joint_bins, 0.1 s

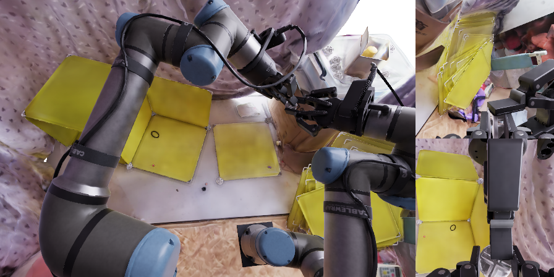R joints -104 -59 -112 -61 137 -59, 361 -296 633, 61 61 -51, 78 -57 25, 35. L joints -115 -104 -61 -110 35 22, 372 -288 639, -37 -74 -56, -50 -35 79, 19. Camera 64 -7 1098, 41 -8 -91, -9 -99 5

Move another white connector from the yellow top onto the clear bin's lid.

128 128 128 128 128 128 0 128 128 128 128 128 128 106
